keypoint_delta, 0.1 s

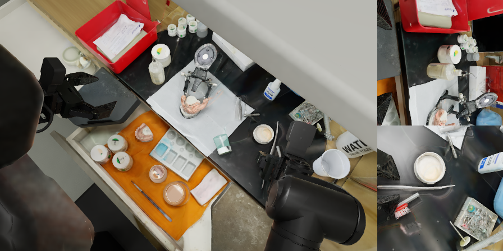R 236 748 168, 15 89 43, 94 1 -34, 25. L -226 702 362, 63 60 50, 63 -2 -77, 95. Camera 761, 0 94 34, 100 0 0

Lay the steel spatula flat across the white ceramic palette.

R500502499504500498496499501
